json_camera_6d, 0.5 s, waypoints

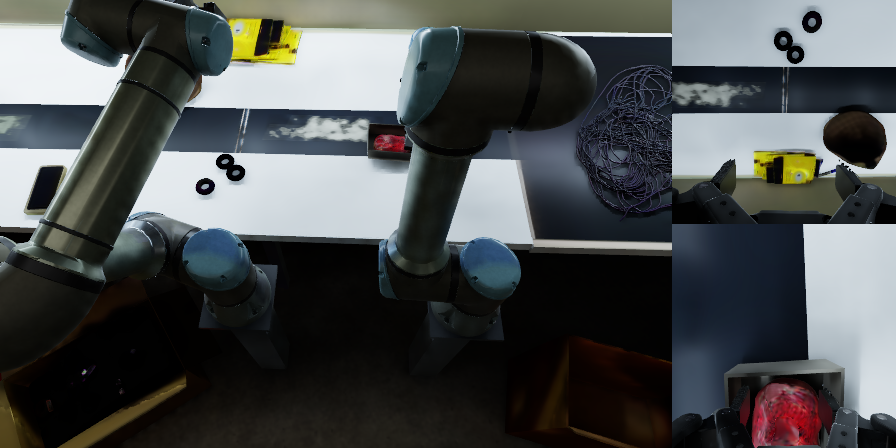R 198 -234 1198, 1 49 87, -11 87 -49, 62. L -275 -368 853, 3 1 100, -100 -5 3, 88. Camera 976, -2 -49 -87
{"right": {"position": [0.198, -0.234, 1.198], "rotation": [0.994, 0.088, -0.065, -0.108, 0.866, -0.488], "gripper": 0.062}, "left": {"position": [-0.275, -0.368, 0.853], "rotation": [-0.047, 0.999, -0.013, -0.999, -0.046, 0.027], "gripper": 0.088}}

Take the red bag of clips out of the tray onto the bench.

{"right": {"position": [0.199, -0.221, 1.221], "rotation": [0.994, 0.090, -0.065, -0.110, 0.865, -0.489], "gripper": 0.063}, "left": {"position": [-0.275, -0.368, 0.853], "rotation": [-0.047, 0.999, -0.013, -0.999, -0.046, 0.028], "gripper": 0.088}}
